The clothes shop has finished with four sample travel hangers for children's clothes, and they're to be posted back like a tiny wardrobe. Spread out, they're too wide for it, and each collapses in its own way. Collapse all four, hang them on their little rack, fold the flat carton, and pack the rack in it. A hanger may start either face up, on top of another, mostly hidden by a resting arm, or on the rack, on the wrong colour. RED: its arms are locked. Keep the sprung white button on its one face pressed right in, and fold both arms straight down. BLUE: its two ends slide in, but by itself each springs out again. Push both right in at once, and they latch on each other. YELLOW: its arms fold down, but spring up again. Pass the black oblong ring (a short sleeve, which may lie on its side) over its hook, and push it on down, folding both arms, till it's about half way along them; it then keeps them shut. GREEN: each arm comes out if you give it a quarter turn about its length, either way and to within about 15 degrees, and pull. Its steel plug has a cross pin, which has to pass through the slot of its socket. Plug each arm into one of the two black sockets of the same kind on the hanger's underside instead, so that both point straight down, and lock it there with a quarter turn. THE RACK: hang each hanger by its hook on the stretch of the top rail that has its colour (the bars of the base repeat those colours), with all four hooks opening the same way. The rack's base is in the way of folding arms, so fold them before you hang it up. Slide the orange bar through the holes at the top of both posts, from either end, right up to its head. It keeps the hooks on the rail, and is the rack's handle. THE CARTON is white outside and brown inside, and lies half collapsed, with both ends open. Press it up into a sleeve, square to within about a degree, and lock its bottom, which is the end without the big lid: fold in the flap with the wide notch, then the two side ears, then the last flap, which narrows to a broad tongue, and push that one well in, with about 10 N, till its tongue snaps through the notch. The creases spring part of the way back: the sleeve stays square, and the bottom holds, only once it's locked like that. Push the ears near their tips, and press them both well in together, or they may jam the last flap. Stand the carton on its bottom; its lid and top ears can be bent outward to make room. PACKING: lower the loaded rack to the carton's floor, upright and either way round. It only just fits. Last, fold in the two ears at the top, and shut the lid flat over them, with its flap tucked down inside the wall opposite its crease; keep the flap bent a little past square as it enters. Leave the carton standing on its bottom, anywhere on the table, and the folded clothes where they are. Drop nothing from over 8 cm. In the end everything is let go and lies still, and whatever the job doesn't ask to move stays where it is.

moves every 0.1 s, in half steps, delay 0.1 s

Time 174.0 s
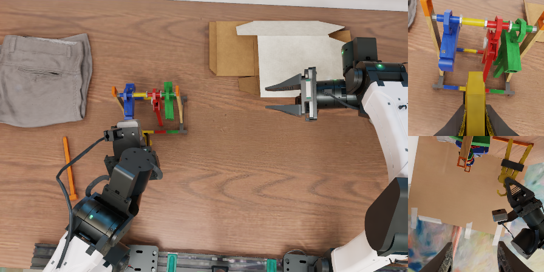C573 R527666322403524506501526404035 L459687307500562579599491507014

L497546536491514517490
L503526510493512513490
L504500500500510506490
L502492502502506504490
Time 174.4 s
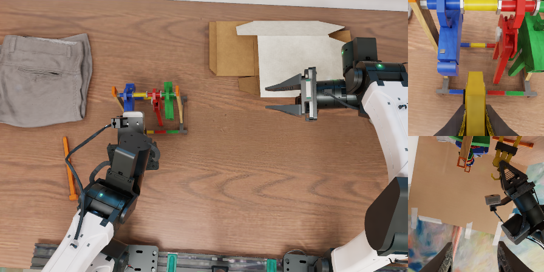C573 R527666322403524506501526403035 L458696312498566575600499504014

L502494502
L500494500
L500494500
L500494502
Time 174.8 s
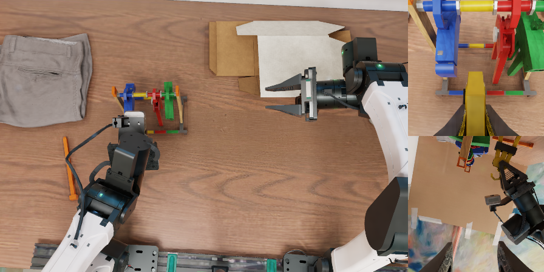C573 R527666322403524505501526403035 L458696312499566575600500502014

L500494502
L500494500
L500494500
L500496502
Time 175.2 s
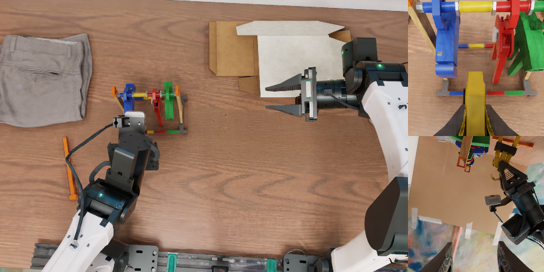C573 R527666322403524505501526403035 L458695312499566575600501501014

hold
hold
L502496528500498500490
L502494554500496502490
L503492550
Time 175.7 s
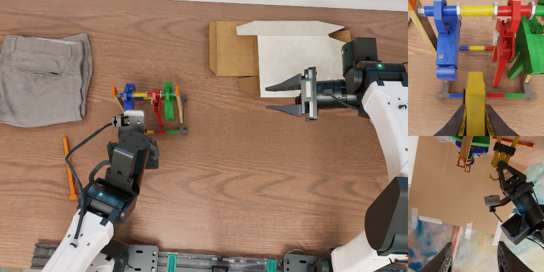C573 R527666322403524505501526403035 L458696314498566575600501502014

L505492550
L506488552
L506490552
L505492546
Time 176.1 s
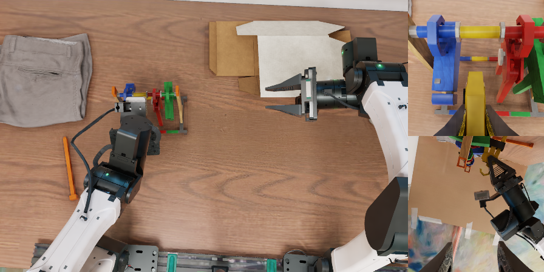C573 R527666322403524505501526403035 L457697321496566575600502504014

L507490540
L507486538
L506486532
L506486532
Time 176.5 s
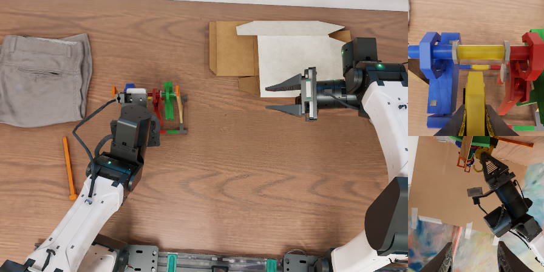C573 R527666322403524505501526403035 L457698326495567574600502504014

L506486528
L506490526
L506492526
L506492524
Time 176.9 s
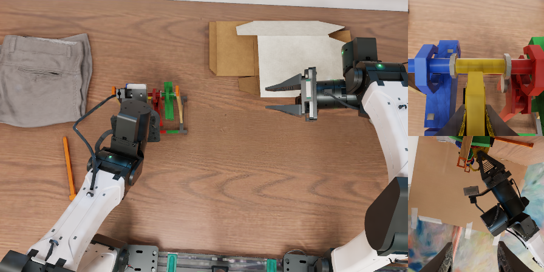C573 R527666322403524505501526403035 L457698329496567574600502504014

L505490520
L505486516
L505486516
L505486516
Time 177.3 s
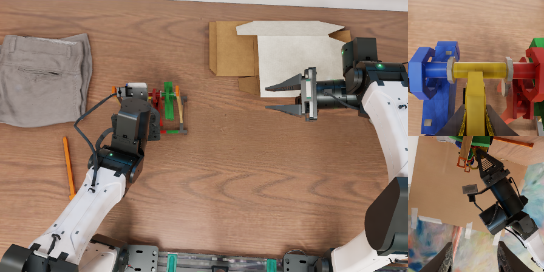C573 R527666322403524505501526403035 L457699329496567574600502504014

L505486516
L505488510
L502494506
hold
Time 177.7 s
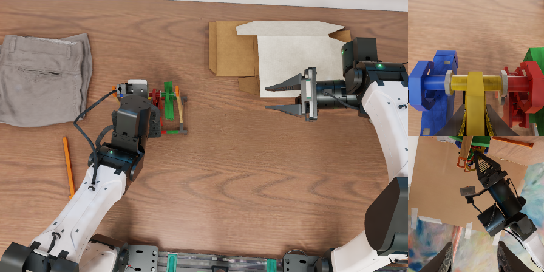C573 R527666322403524505501526403035 L458697331496566575600502503014

hold
hold
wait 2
L500502504
L501506508
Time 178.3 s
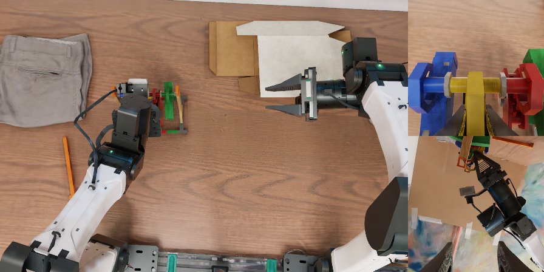C573 R527666322403524505501526403035 L458697331496566575600502503014

L501510510
L501510510
L499510508
L499508508
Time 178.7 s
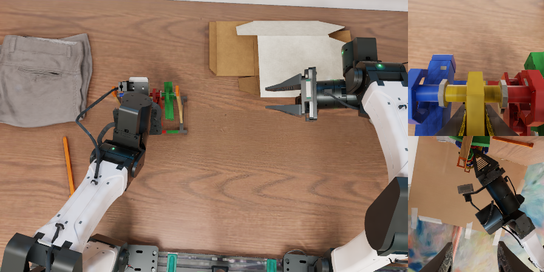C573 R527666322403524505501526403035 L458698333496565576600502503014

L499508508
L501510508
L500512506
L500516502
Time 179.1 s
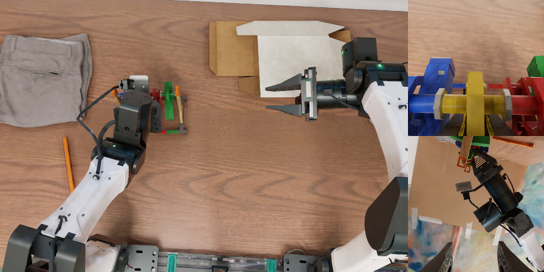C573 R527666322403524505501526403035 L458700335496565576600501503014

L498514498
L498514496
L498512494
L497512492
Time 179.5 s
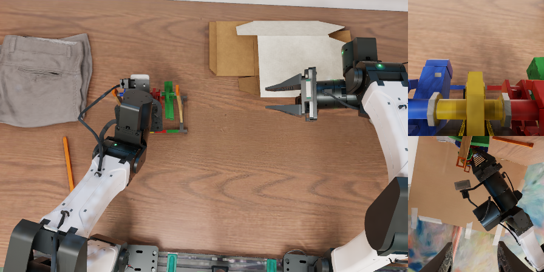C573 R527666322403524505501526403035 L459700336497565576600501503014

L497512492
L495512492
L495512492
L497512492
L497512492
L497510492
L498508494
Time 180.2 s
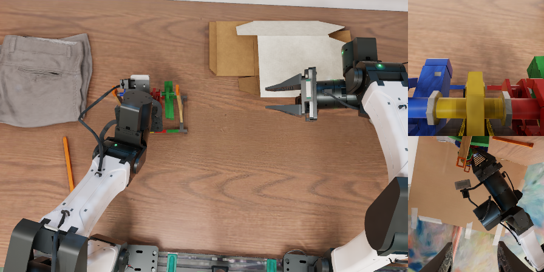C573 R527666322403524505501526403035 L458701336497565576600501503014

L498506496
L500504496
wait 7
L500502498500502500514
L500502498500502500509
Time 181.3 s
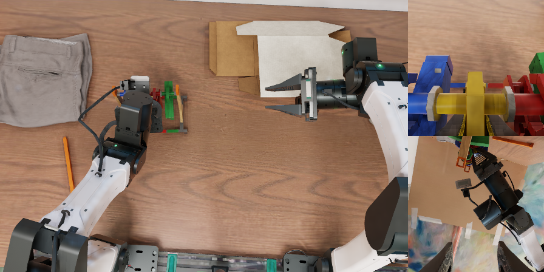C573 R527666322403524505501526403035 L458701335497565576600501503014

L500502498500502500506
L500492506
L500490506
L500490506
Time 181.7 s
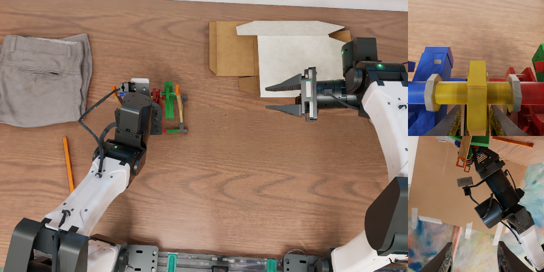C573 R527666322403524505501526403035 L458703334497566575600502503022

L502490506
R489502491524490494508 L501476488
R481506481547480491508 L502462470
R472508474569472487500 L503450456
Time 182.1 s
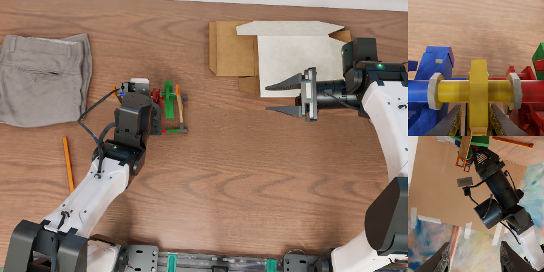C573 R527666322403525505502529404041 L458701333497566575600502502022

R466508466581468484500 L505450452
R463508458585464484500 L507460449
R465506454589464484500 L505462450
R467506456591462484500 L502460448
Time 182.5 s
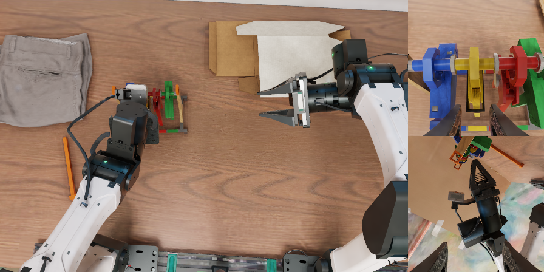C573 R523668319404529501517558421042 L458693325499566575600502500022

R467508456591462482500 L501456450502494500500
R467508456593462482500 L453488455484488497517
R467510454591464482500 L405516460463482493517
R469510454589464482500 L379532462453480489509
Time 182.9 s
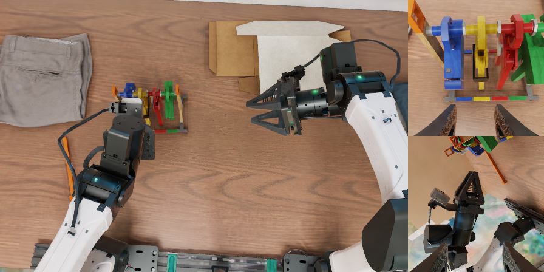C573 R518669314407536498534584457042 L453692315495573569600503504034

R471510454587464482500 L387530464451490485500
R471512458587464482500 L395538463449498484500
R471514458587464482500 L395540467449500484500
R471514458585464480500 L392546475447502486500
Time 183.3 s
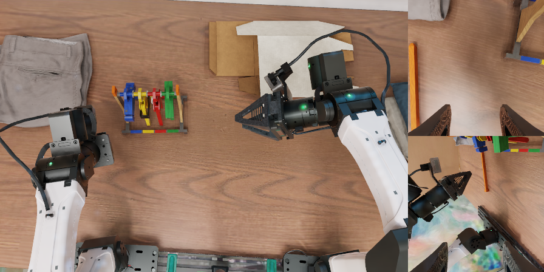C573 R512670309410544499544590502042 L429701305491592539598500521039

R473514458585464480500 L387552484445502486500
R475514460587466480500 L396556497449502489500
R475516462587466480500 L404556505455502491500
R486514471561476484500 L440534506472504498500
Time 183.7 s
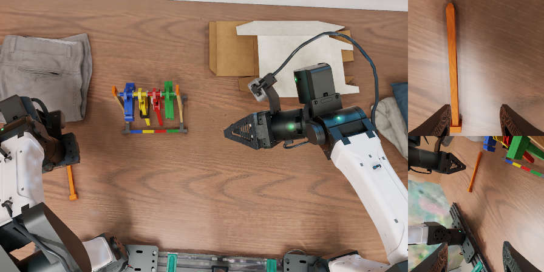C573 R507670304413550503546576546042 L411711301501600507596497527039

R495514480535486490500 L466512504486504503500
R501512490520494493500 L486496503494504504500
R499510488512496495500 L488494505
R499506488510496497500 L490496503
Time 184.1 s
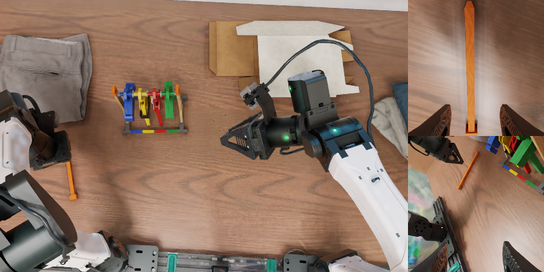C573 R506671303415553506545565561042 L407714301502600500597498526039

R499504486510496497500 L492496503
R499502490508496497500 L492498503
R500500494 L496500500
hold
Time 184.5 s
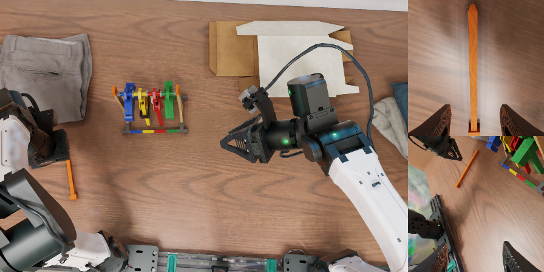C573 R506672301416553507545562564042 L406714302501600499597499525039

hold
hold
hold
hold
R489502491522490496500 L498532506500500500487
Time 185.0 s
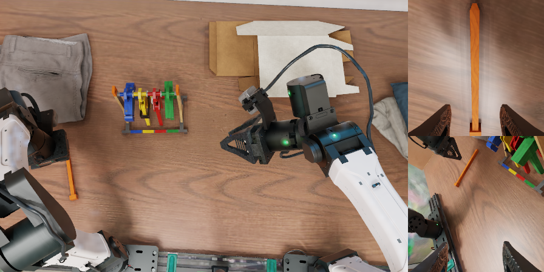C573 R506672301416554507545562565042 L406714302501600498597500525039

R481504481548480493500 L497562512498498500487
R474506474563474488500 L500574506496498498493
R478508475571472485500 L511570489494498496500
R483512483563476484500 L513560483494498496500
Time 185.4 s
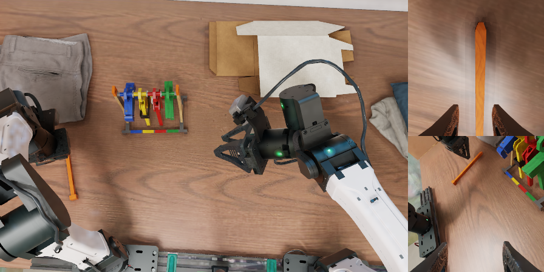C573 R502672297416553510537543582042 L404721305500600499597500525026

R487514489555480484500 L513554485
R489514493551482486500 L513540483
R489512493549484487500 L513526483
R496510496533490490500 L511516485
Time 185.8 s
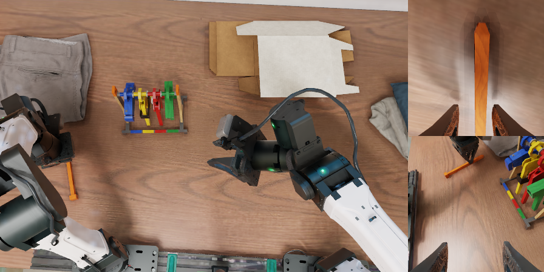C573 R499673294417554516527513595042 L404727304501600498597500525026

R500508502518496493500 L511514487
R503506508506500496500 L511514487
R502506506 L511514487
R502504504 L509510489
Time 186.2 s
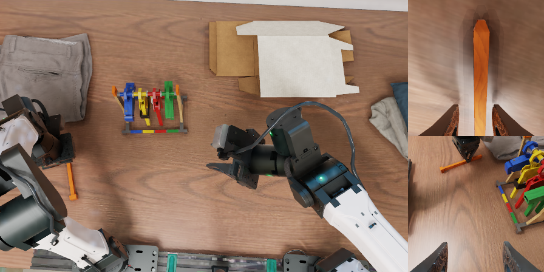C573 R498673293418554519524502597042 L404728304501600497597500525026

R500504504 L506506494
R500504504 L504504498
R500504504
R500504504
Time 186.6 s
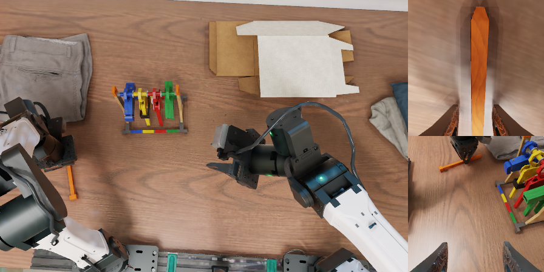C573 R498673293419555519524501597042 L405729302502600496596499526026

R500504502
R500504502
hold
hold
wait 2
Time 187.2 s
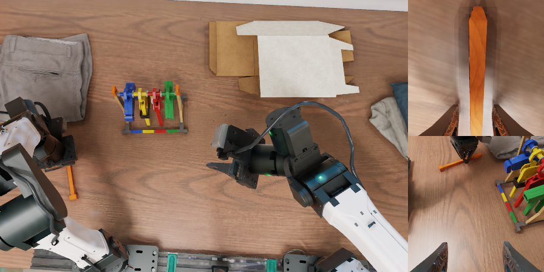C573 R498674294419555519524502597042 L405729302502600496596499526026

hold
hold
L500500500500500500473
L500500500500500500473
L500500500500500500492
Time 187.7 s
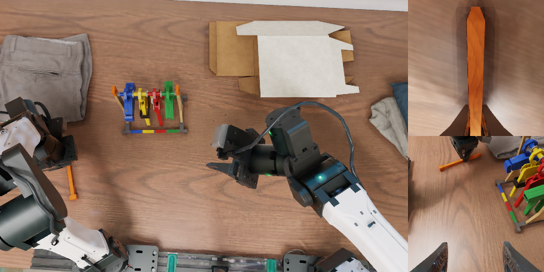C573 R498674294419555519524502597042 L405729302502600496596499526008

L500500500500500500492
L500500500500500500492
L500464500
L500428500
L521402509504484502492
L532384530515468509492
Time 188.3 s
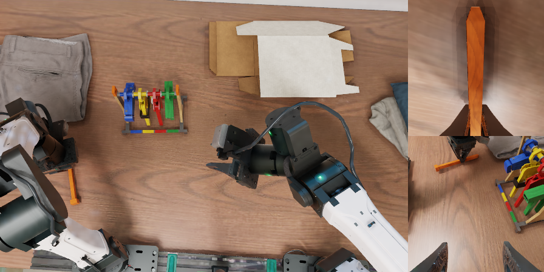C573 R498674294419555519524502597042 L408726299505599490596498527008

L558392534515448511492
L574406529513430509492
R488506503 L584414524511418507492
R478512506 L588416522513412507492
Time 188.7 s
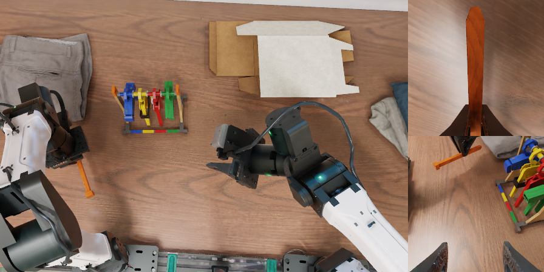C573 R498674294419555519524502597042 L419713301502600492589501545008

R470518508 L590414524515408507492
R468522504 L592414522512406505492
R468524504 L592414522512404503492
R468526504 L594416522514404503492
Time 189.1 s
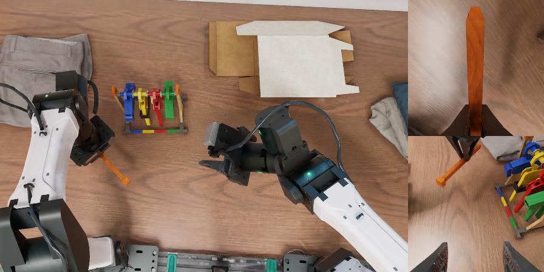C573 R494676296418554519523501597042 L435703302500600492567506574008

R468528504 L585422518514412503492
R470530502 L575428515512420501492
R480522499 L543446513512440499492
R492514497 L519462513510460497492
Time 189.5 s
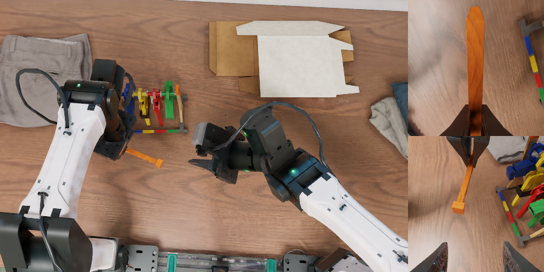C573 R489679297418555519523501597042 L449694304499600494535506593008

R498508496 L505474508508478497492
R498508496 L502474506508488497492
R498506496 L502474506508494497492
R498506496 L502474506508496497492
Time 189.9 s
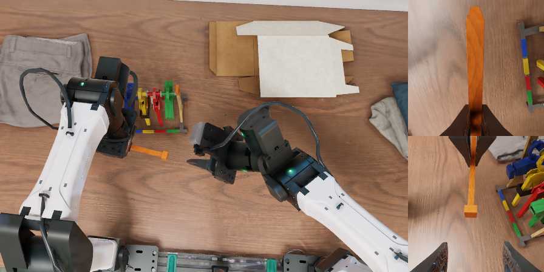C573 R488680297419555520524501597042 L450693304499600495524505597008

R498508496 L502478506508498497492
R500506496 L502484504
R500506498 L502492500
hold
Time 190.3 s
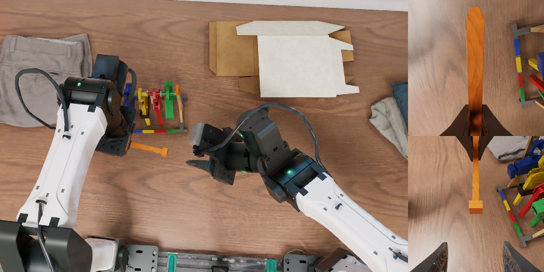C573 R488681297419555519524502597042 L450690305499600499522502597008

hold
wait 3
R474512506502500502493
R457522511502498502493
R453532509
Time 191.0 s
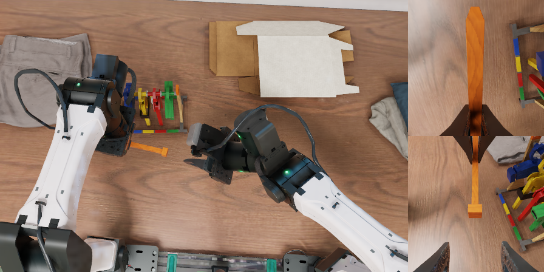C573 R485681297418554519523500597038 L450690305499600499522501597008

R461528513
R465510514
R467500516
R473490516
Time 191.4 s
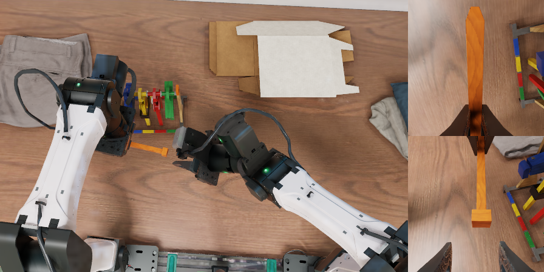C573 R479689297419556517522502597036 L450690305499600499522501597008

R475482518504502506500
R475480518504502506500
R475480518504500506500
R475482516504500506500
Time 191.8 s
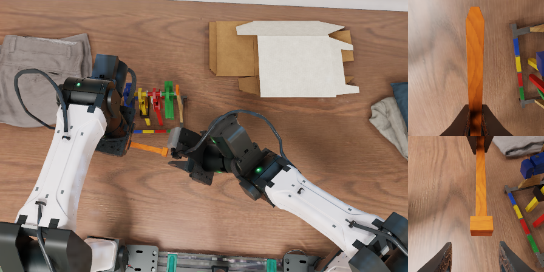C573 R477692298419556517523503597036 L450690305499600499522501597008

R475482516506500506500
R477480516506500504500
R481478515504502504500
R485474515504502506500
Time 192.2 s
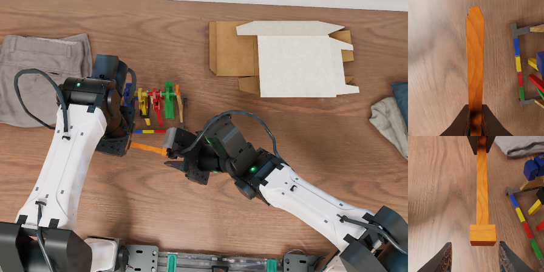C573 R475693298419556517522503597036 L450690305499600499522501597008

R489474513504502506500
R489474513504500504500
R491476511504500504500
R489474511506500504500
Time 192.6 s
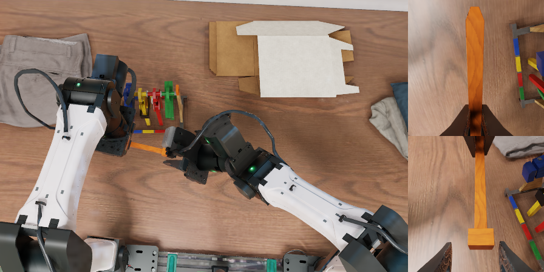C573 R474692299419556518523503597036 L450690305499600499522501597008

R493482509
R496488504
R498494502
hold
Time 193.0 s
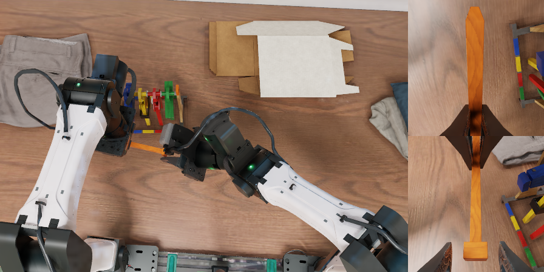C573 R473690300418554519523501597036 L450690305499600499522501597008

hold
hold
hold
R500500500503500512500
R500500500506498524500
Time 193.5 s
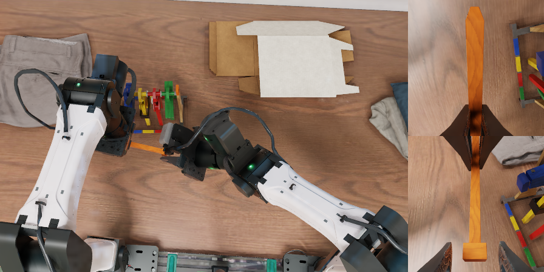C573 R472689300418553520523500597036 L450690305499600499522501597008

R508514493502498530500
R517536483492496527500
R517542481487496515500
R519542485484498503500
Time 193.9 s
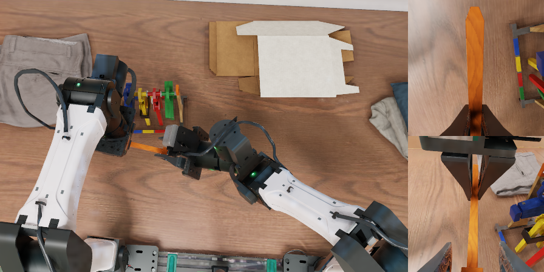C573 R470685301409535523522495597036 L450690305499600499522501597008

R517530489486498499463
R516522493490498501463
R516522493490500501484
R514522493490500501484
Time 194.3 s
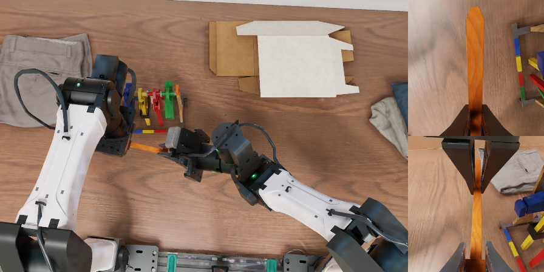C573 R471687300408534522522497598017 L450690305499600499523502597008

R514522493490498499484
R512520495492498497490 L498500502500500500522
R510520495492500497490 L498500502500500500522
R506516496494500496490 L498500502500500502516
